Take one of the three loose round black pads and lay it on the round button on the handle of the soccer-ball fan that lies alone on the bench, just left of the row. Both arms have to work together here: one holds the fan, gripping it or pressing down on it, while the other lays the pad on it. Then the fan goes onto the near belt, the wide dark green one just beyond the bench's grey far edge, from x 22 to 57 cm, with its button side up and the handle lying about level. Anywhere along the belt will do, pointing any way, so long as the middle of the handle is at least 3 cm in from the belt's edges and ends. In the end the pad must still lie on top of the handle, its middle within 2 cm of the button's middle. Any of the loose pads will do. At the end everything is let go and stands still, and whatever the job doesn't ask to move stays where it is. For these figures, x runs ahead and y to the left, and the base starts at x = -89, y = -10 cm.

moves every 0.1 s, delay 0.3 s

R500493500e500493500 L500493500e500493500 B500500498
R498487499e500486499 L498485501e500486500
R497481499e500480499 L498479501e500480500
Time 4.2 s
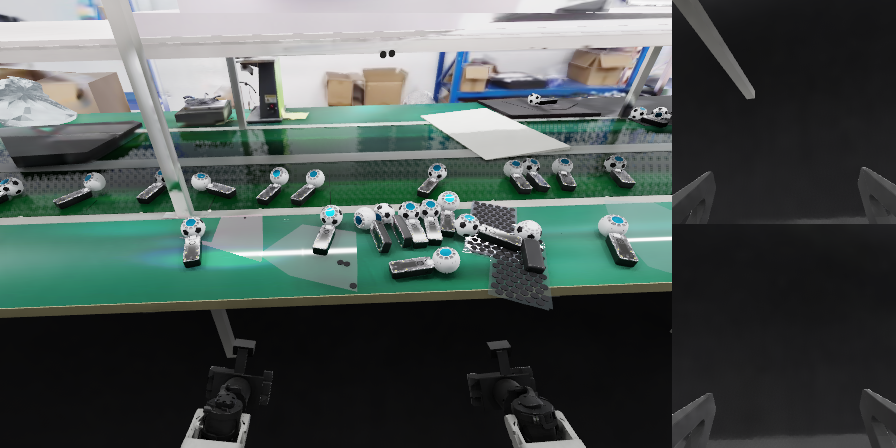C535 R589692363509562578599484501089e578659212 L442690365491562578598518497089e448658214 E500536

R498479499e500478499 L498477501e500478501
R499479499e499477499 L498476501e500477501
R499478499e499477499 L498476501e500477501
R498478499e500477499 L499476501e500477500
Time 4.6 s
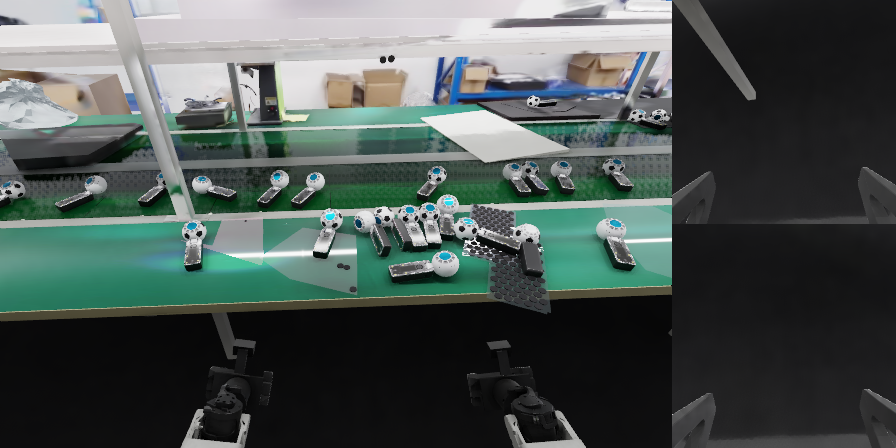C535 R589692363509562578599484501089e578659212 L442690365491562578598518497089e448659213 E500536

R498479499e500477499 L499476501e500477500
R498479499e499477499 L499476500e500477500
R499479499e499477499 L500477500e500477500
R498479499e500477499 L500477500e500477500
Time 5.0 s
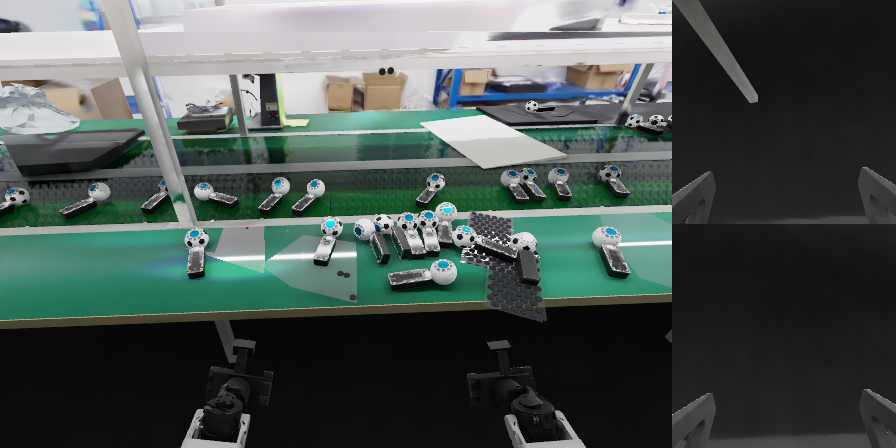C535 R589692363509562578599484501089e578659212 L442690365491562578598518497089e448659213 E500536

R498479499e500477499 L499477501e500477500
R498479499e500478499 L499477500e500478500
R499479499e500478499 L500477500e500478500
R499479499e500477499 L500477500e500477500
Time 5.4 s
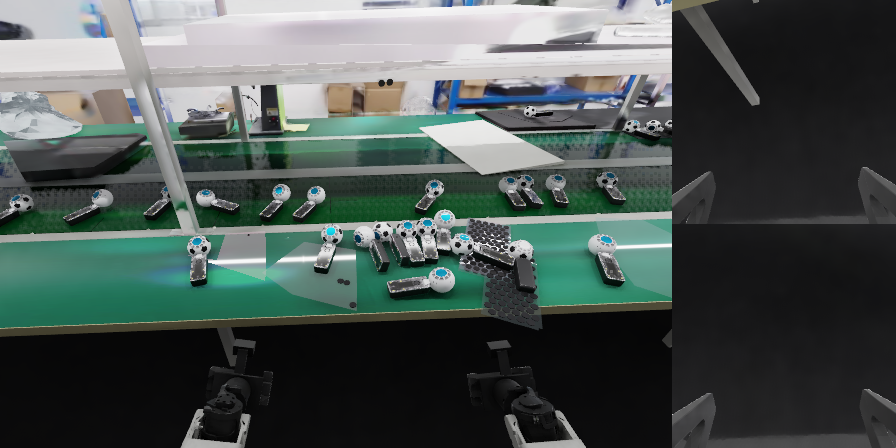C535 R589692363509562578599484501089e578659212 L442690365491562578598518497089e448659213 E500536

R499478499e499477499 L500477500e500477500
R499478499e499477499 L499477500e500477500
R498479499e500477500 L499477500e500477500
R498479499e500477499 L500477500e500477500
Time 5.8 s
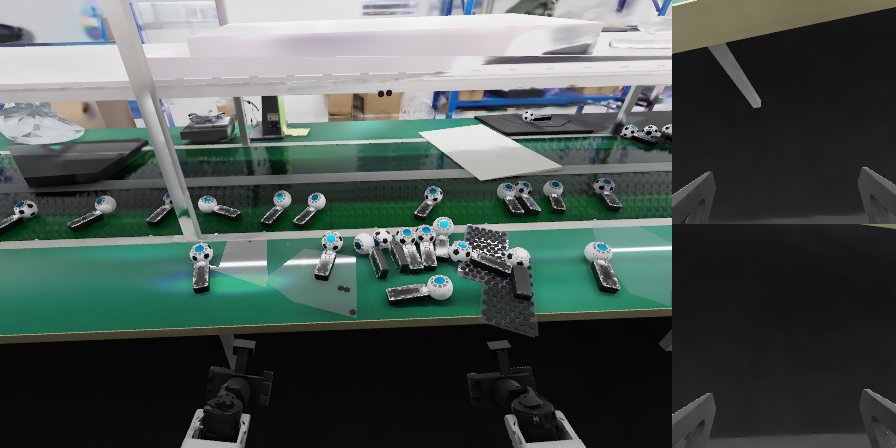C535 R589692363509562578599484501089e578659212 L442690365491562578598518497089e448659213 E500536

R498479499e499477499 L500477500e500477500
R499479499e499477499 L500477501e500477500
R498479499e500477499 L499477500e500477500
R498479499e500477499 L499477500e500477500
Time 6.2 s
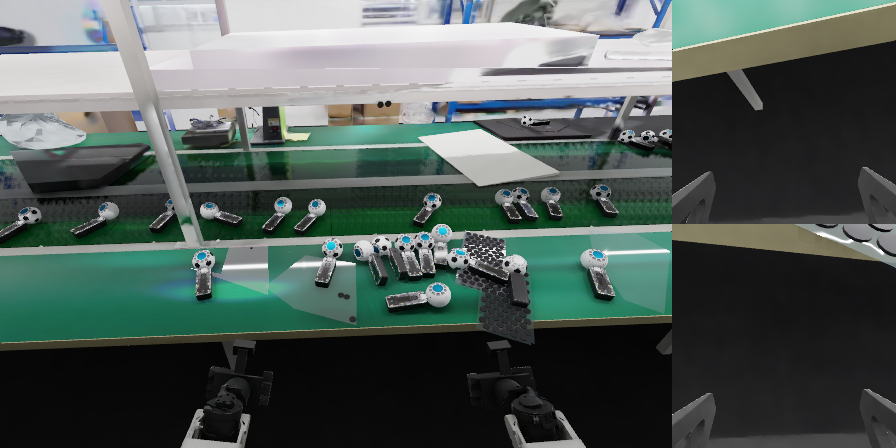C535 R589692363509562578599484501089e578659212 L442690365491562578598518497089e448659213 E500536

R498479499e499478499 L500477500e500478500
R499479499e500478500 L500477500e500478500
R498479499e500477499 L500477500e500477500
R498478499e499477499 L499476501e500477500
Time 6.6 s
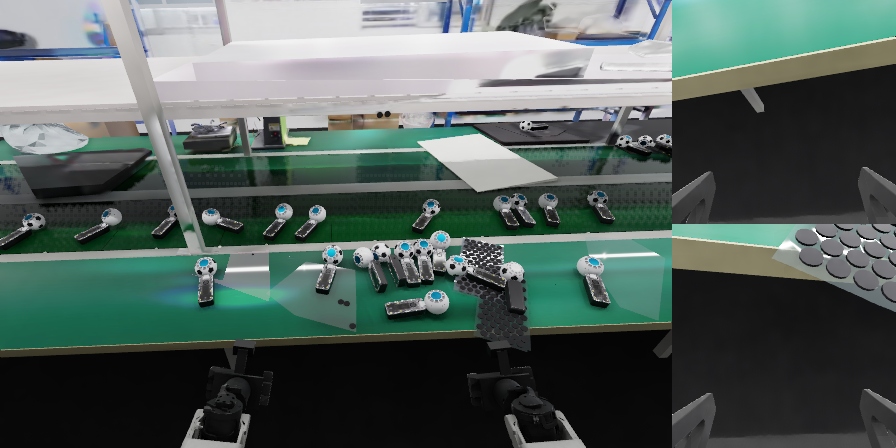C535 R589692363509562578599484501089e578659212 L442690365491562578598518497089e448659213 E500536

R499478499e500477499 L499477501e500477500
R498479499e500477499 L500477500e500477500
R498479499e500477499 L500477500e500477500
R498479499e499477499 L500477500e500477500
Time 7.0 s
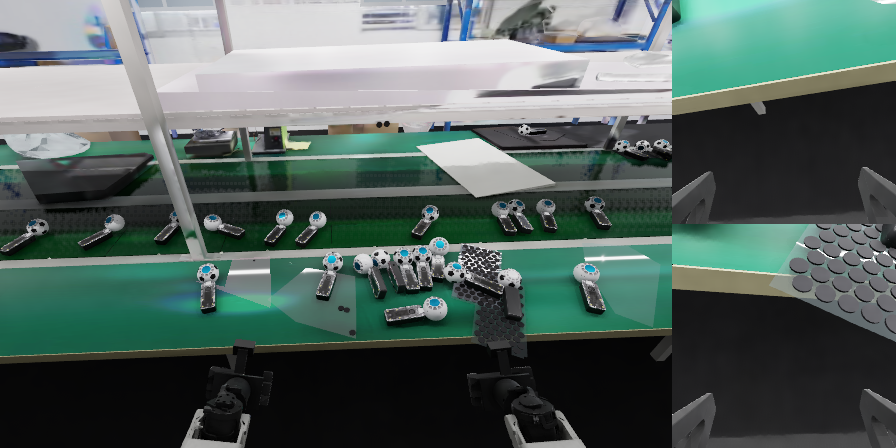C535 R589692363509562578599484501089e578659212 L442690365491562578598518497089e448659213 E500536

R499479499e499477499 L500477500e500477500
R499479499e500477499 L500477500e500477500
R498479499e500477499 L499477500e500477500
R498479499e499478500 L499477500e500478500
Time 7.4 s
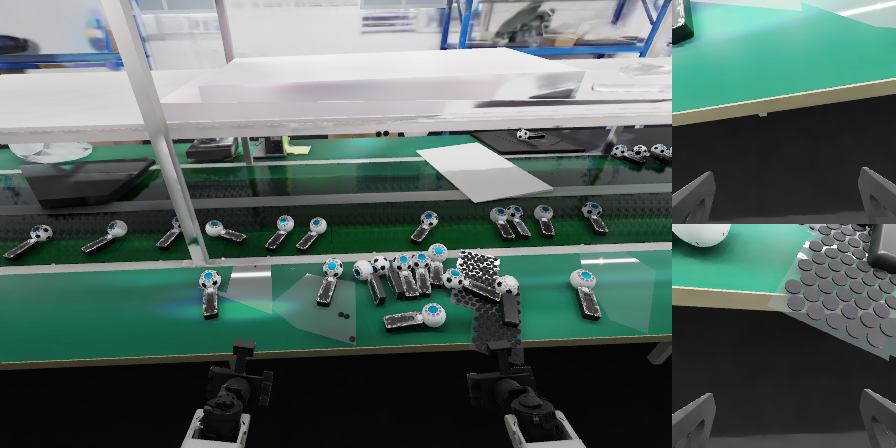C535 R589692363509562578599484501089e578659212 L442690365491562578598518497089e448659213 E500536

R499479499e500478499 L500477500e500478500
R498479499e500477499 L500477500e500477500
R498478499e499477499 L500477501e500477500
R498478499e499477499 L500477500e500477500
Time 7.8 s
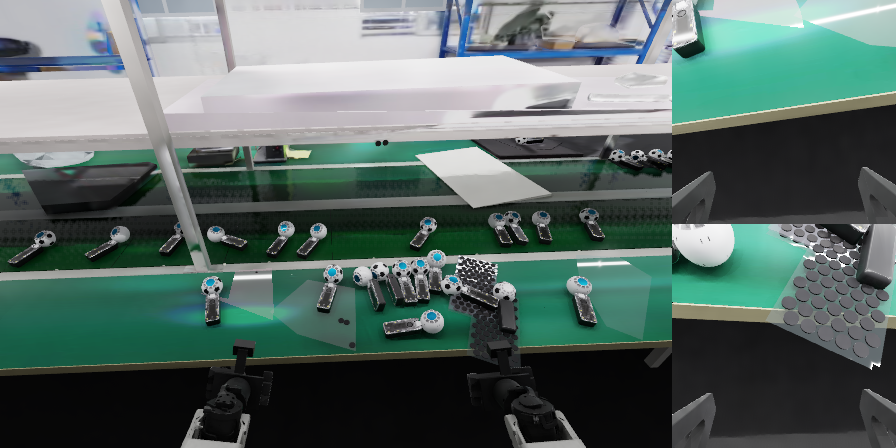C535 R589692363509562578599484501089e578659212 L442690365491562578598518497089e448659213 E500536

R498479499e500477499 L500477500e500477500
R498479499e500477499 L500477500e500477500
R498479499e499477499 L500477501e500477500
R499485499e500483499 L500483500e500483500
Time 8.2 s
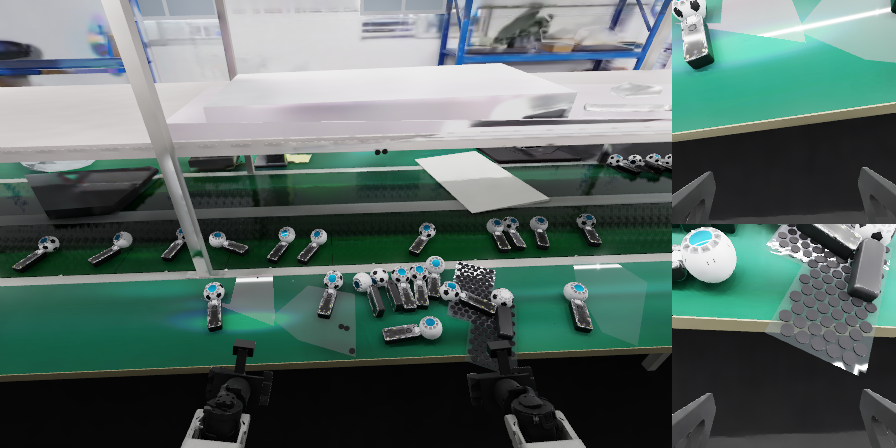C535 R589692363509562578599484501089e578659212 L442690365491562578598518497089e448659213 E500536

R498492499e500490499 L500489500e500490500
R498497499e499496499 L500495500e500496500
Re499497499 L500498500e500497500
R498500499e499498499 Le500498500
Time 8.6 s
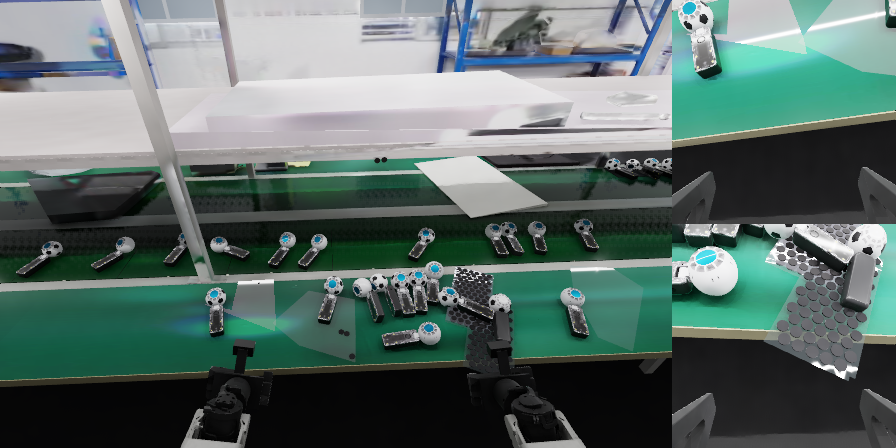C535 R589692363509562578599484501089e578659212 L442689365491562578598518497089e448659214 E500536

Re500498500 Le500498500
L499498501
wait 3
B505500500
B510501500
B514501500
B518502500
B519502500
B519502500
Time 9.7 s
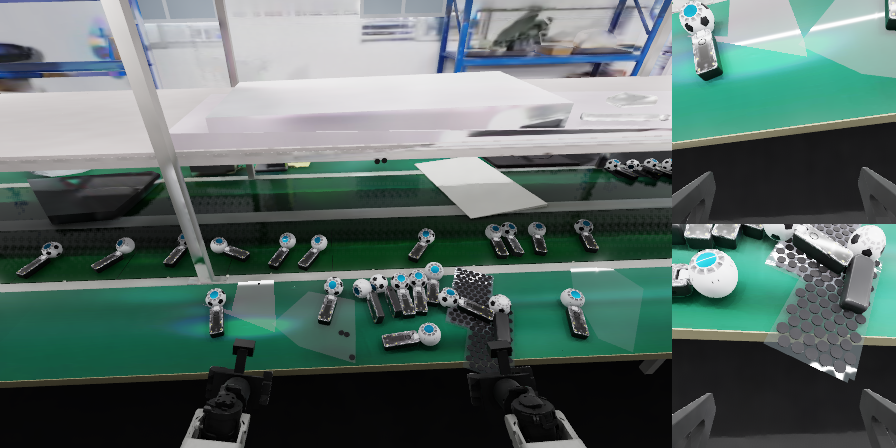C535 R589692363509562578599484501089e578659213 L442689365491562578598518497089e447659214 E500536

B519502500
B519503500
B519503500
B519503500
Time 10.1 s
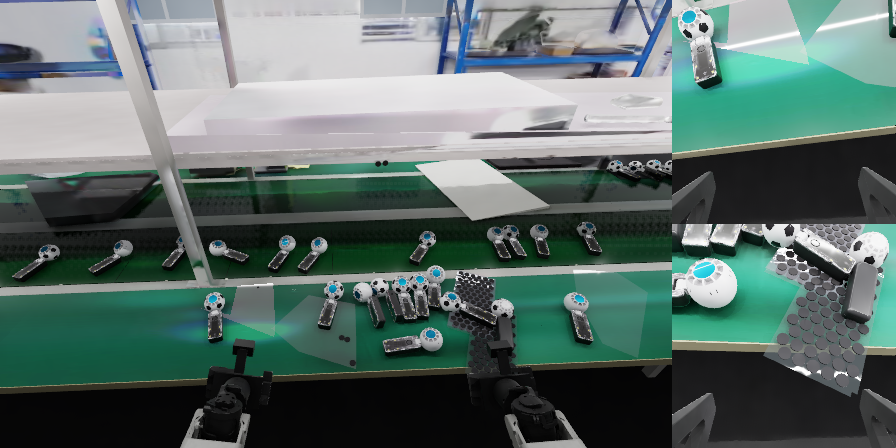C535 R589692363509562578599484501089e578659212 L442689365491562578598518497089e447659213 E500536

B520503500
B520502500
B520502500
B519502500
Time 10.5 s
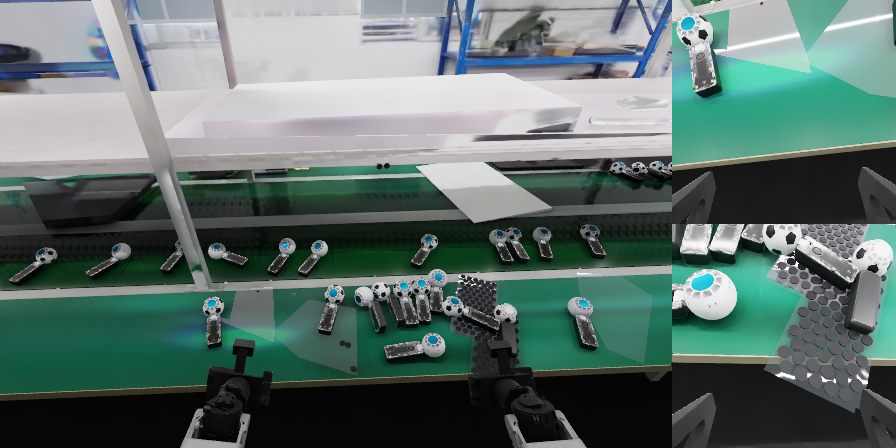C535 R589692363509562578599484501089e578659212 L442689365491562578598518497089e448659214 E500536

B519503500
B519503500
B519503500
B519503500
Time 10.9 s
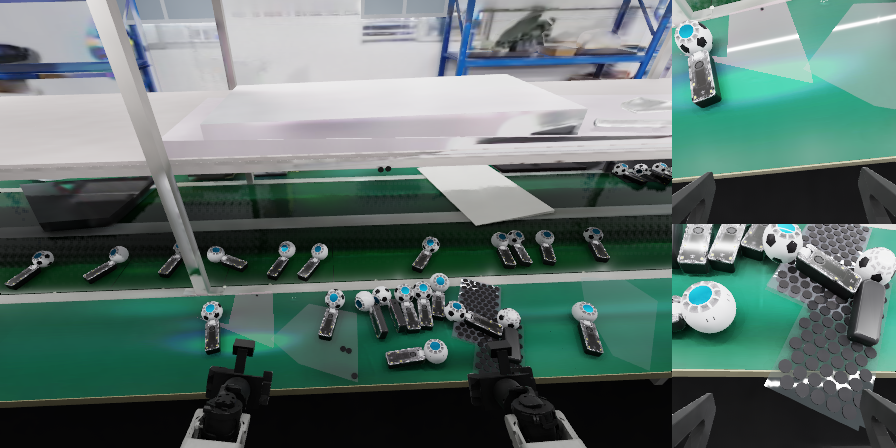C535 R589692363509562578599484501089e578659212 L442689365491562578598518497089e447659213 E500536

B519503500
B519502500
B519502500
B519502500
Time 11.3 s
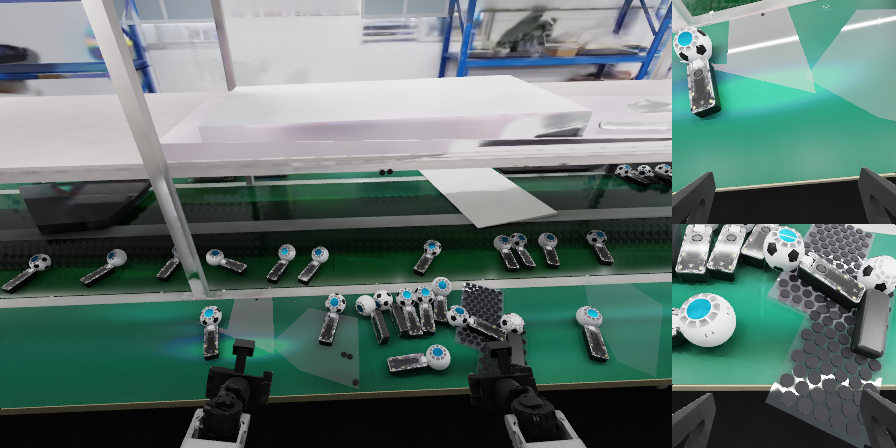C535 R589692363509562578599484501089e578659212 L442689365491562578598518497089e448659213 E500536

B520503500
B520503500
B520503500
B519503500
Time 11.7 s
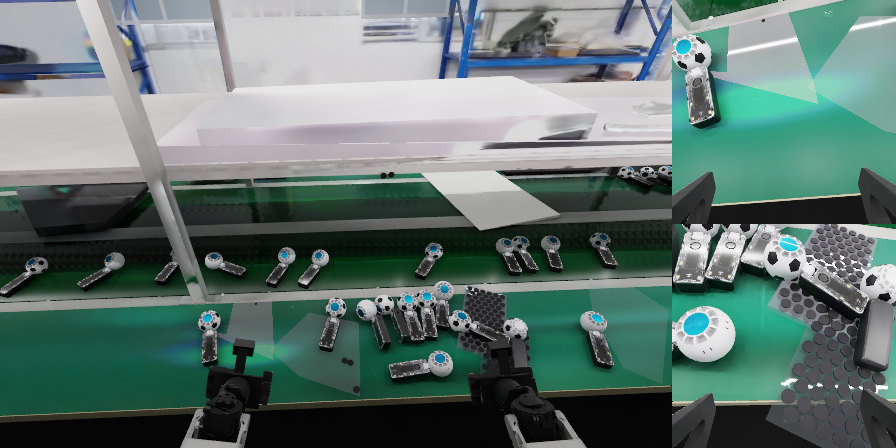C535 R589692363509562578599484501089e578659212 L442689365491562578598518497089e447659214 E500536

B519503500
B519502500
B519502500
B519502500
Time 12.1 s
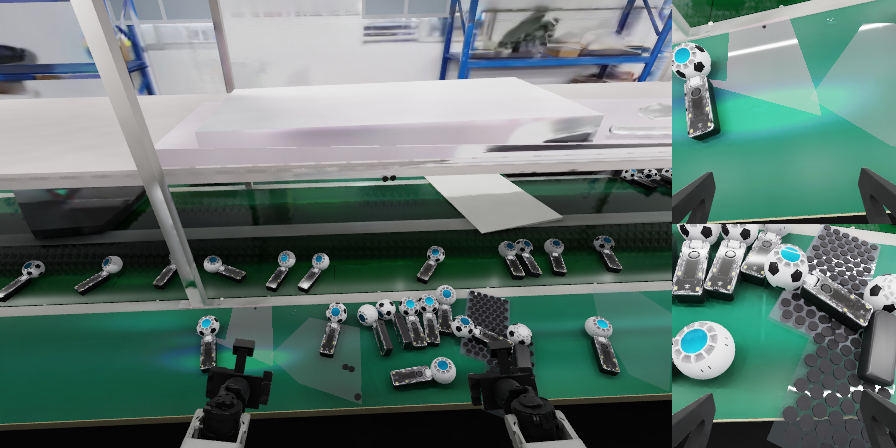C535 R589692363509562578599484501089e578659212 L442689365491562578598518497089e448659213 E500536

B519503500
B519503500
B519503500
B520503500
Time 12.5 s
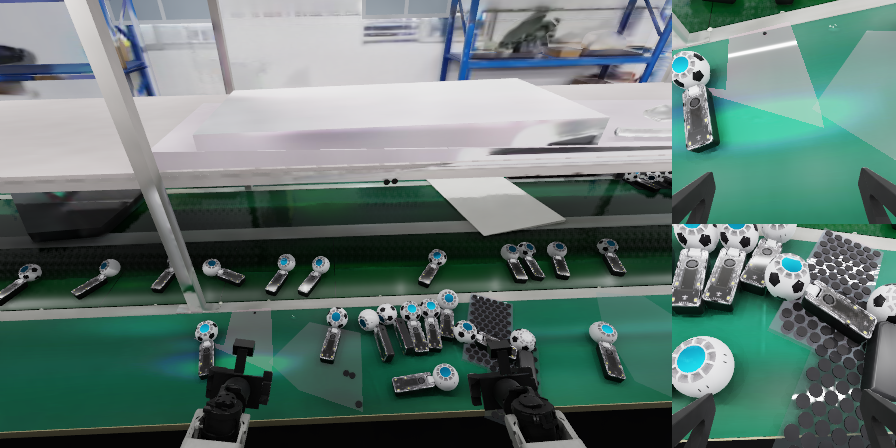C535 R589692363509562578599484501089e578659212 L442689365491562578598518497089e447659213 E500536

B520502500
B520502500
B519502500
B519503500
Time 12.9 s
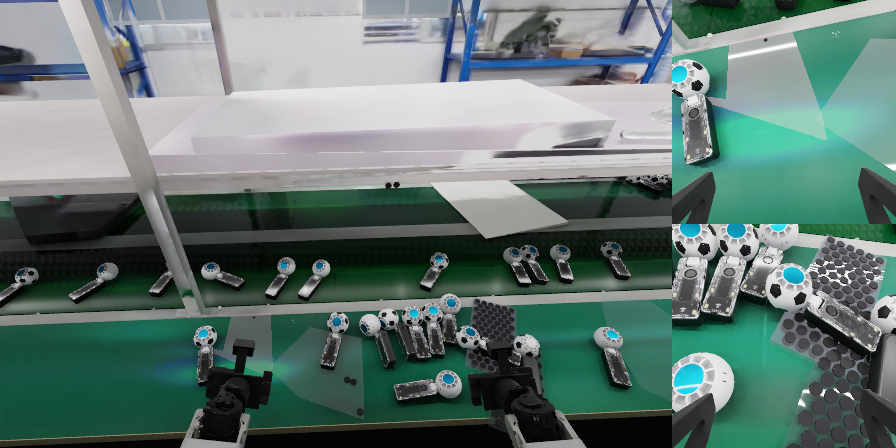C535 R589692363509562578599484501089e578659212 L442689365491562578598518497089e448659213 E500536

B519503500
B519503500
B519503500
B519502500
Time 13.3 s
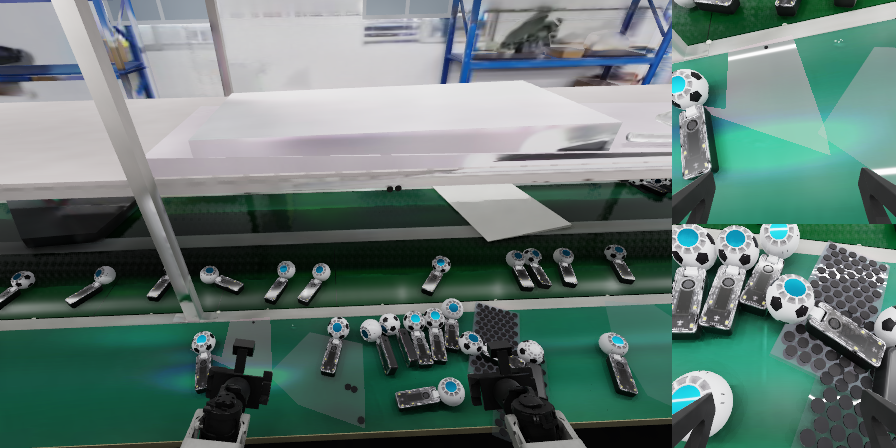C535 R589692363509562578599484501089e578659212 L442689365491562578598518497089e448659213 E500536

B519502500
B519502500
B520503500
B520503500
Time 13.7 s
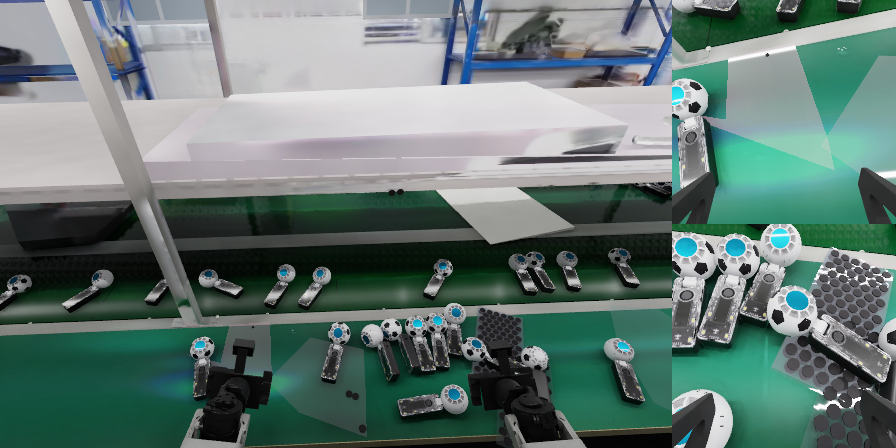C535 R589692363509562578599484501089e578659212 L442689365491562578598518497089e447659213 E500536

B520503500
B519503500
B519503500
B519503500
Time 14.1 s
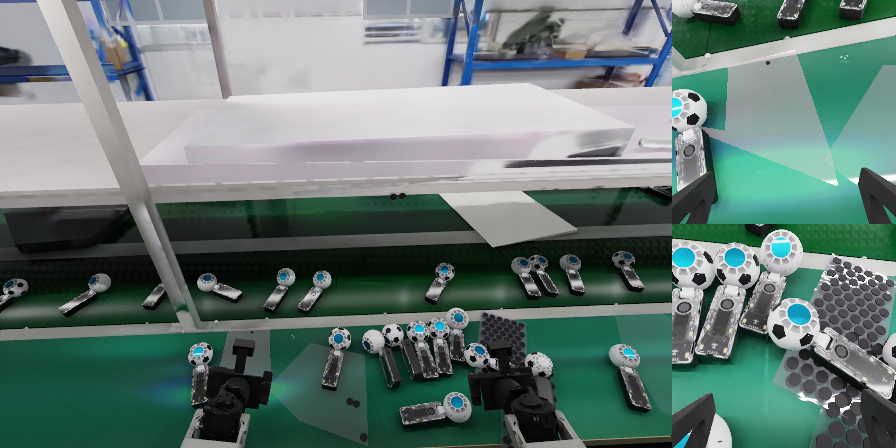C535 R589692363509562578599484501089e578659212 L442689365491562578598518497089e447659213 E500536

B519502500
B519502500
B519502500
B519503500
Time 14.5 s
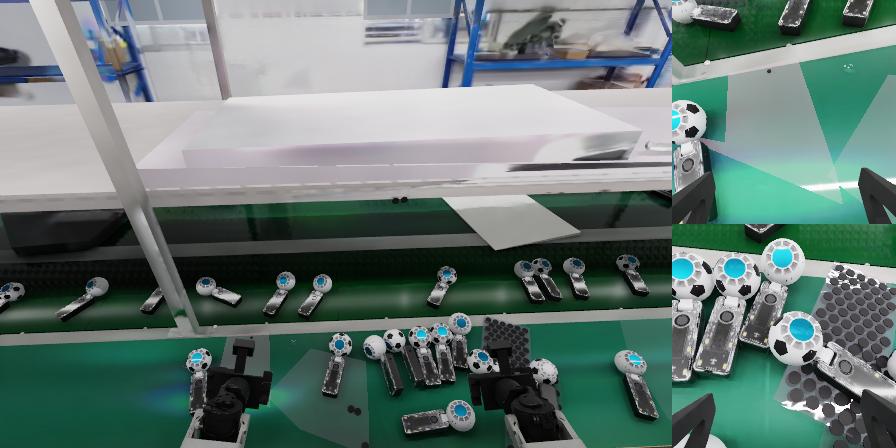C535 R589692363509562578599484501089e578659212 L442689365491562578598518497089e448659213 E500536

B519503500
B520503500
B520503500
B520502500
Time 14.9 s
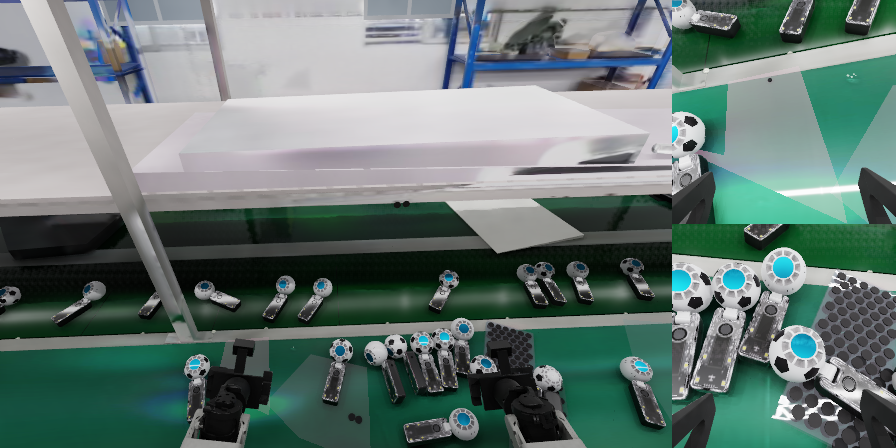C535 R589692363509562578599484501089e578659212 L442689365491562578598518497089e448659213 E500536

B519502500
B519502500
B519503500
B519503500
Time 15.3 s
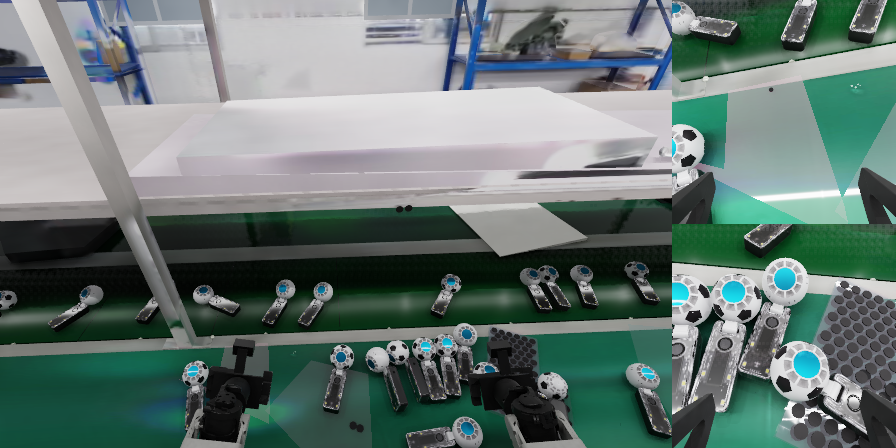C535 R589692363509562578599484501089e578659212 L442689365491562578598518497089e447659213 E500536

B519503500
B519503500
B519502500
B519502500
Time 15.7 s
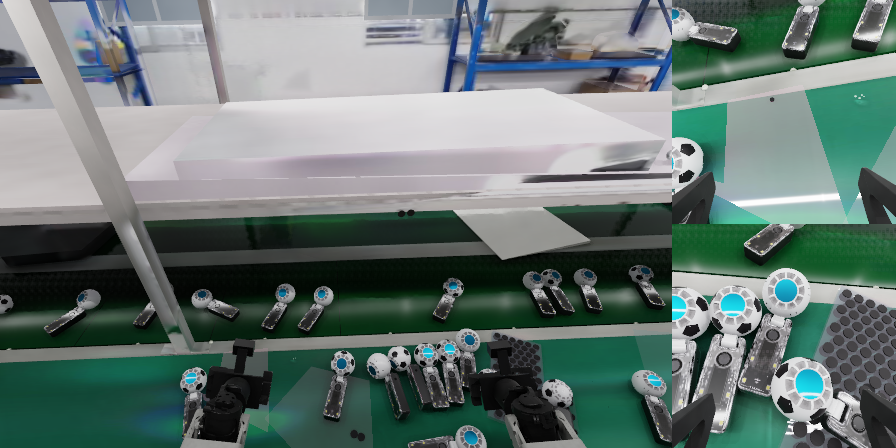C535 R589692363509562578599484501089e578659212 L442689365491562578598518497089e448659213 E500536

B519502500
B520503500
B520503500
B520503500
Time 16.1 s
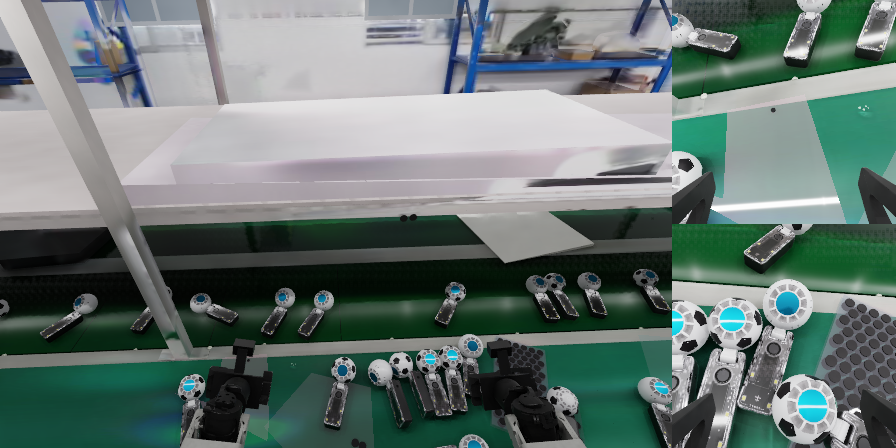C535 R589692363509562578599484501089e578659212 L442689365491562578598518497089e447659213 E500536

B519503500
B519503500
B519502500
B519502500
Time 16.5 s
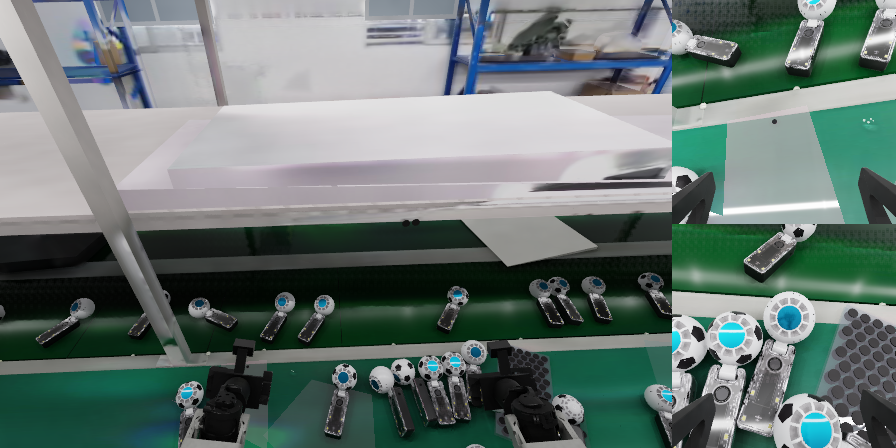C535 R589692363509562578599484501089e578659212 L442689365491562578598518497089e447659213 E500536

B519502500
B519503500
B519503500
B519503500
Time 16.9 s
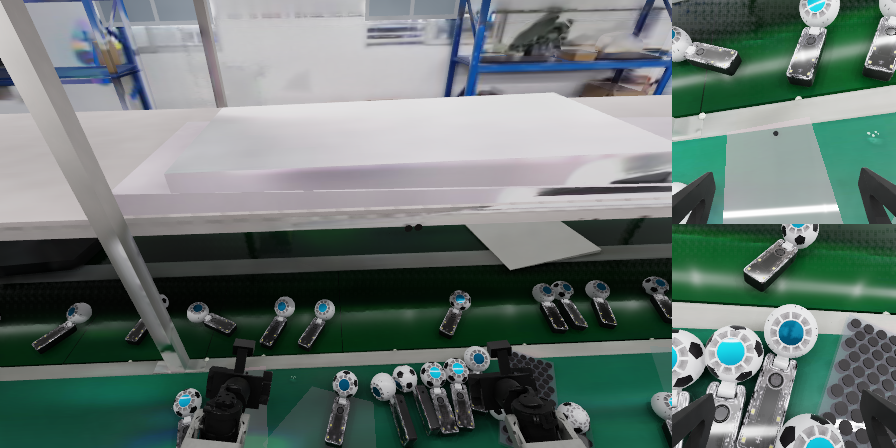C535 R589692363509562578599484501089e578659212 L442689365491562578598518497089e447659213 E500536

B520503500
B520502500
B520502500
B514502500
